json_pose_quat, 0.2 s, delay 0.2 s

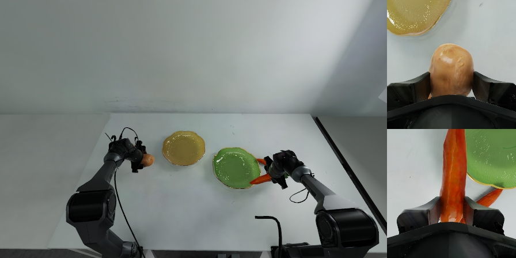R 299 -309 98, 21 -16 -96, 93 33 15, 31. L 380 299 112, 35 -11 -93, -93 3 -36, 57. Camera -89 42 851, 67 1 -74, 1 -100 -1
{"right": {"position": [0.299, -0.309, 0.098], "rotation": [0.133, 0.577, 0.806, -0.001], "gripper": 0.031}, "left": {"position": [0.380, 0.299, 0.112], "rotation": [0.089, -0.677, 0.712, -0.165], "gripper": 0.057}}

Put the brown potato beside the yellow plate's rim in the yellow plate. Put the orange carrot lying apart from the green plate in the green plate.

{"right": {"position": [0.331, -0.257, 0.099], "rotation": [0.161, 0.486, 0.858, 0.042], "gripper": 0.000}, "left": {"position": [0.408, 0.233, 0.108], "rotation": [0.068, -0.597, 0.781, -0.174], "gripper": 0.017}}
